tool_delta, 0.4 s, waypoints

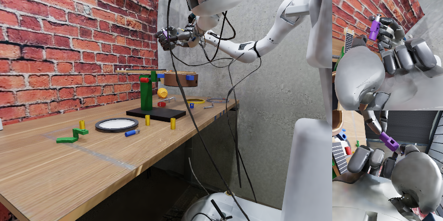R -11 -180 955, 0 -7 -100, 82 -57 4, 11, tips -59 -153 225, -59 -173 225, -30 -140 134, -6 -137 139, 10 -146 127. L 29 -135 931, -87 -18 46, 46 4 88, 34, tips -61 149 218, -59 193 219, -28 153 120, -7 157 116, 12 161 110. Camera 242, 0 22 98, 100 0 0

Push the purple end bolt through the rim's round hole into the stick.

R500500500500500500489t500501500i500500500m500500500 L499500520500500500502t500501500i500499500m500500500r500500500
